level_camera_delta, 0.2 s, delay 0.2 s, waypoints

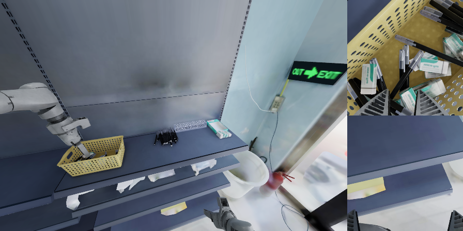R 255 860 272, 1 87 49, 100 -1 1, 119. L -510 495 416, 7 100 4, 85 -4 -52, 35. Base. Camera 593, 0 50 86, 100 0 0

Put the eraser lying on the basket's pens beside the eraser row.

R501501500 L468538532508499504501 B500500500
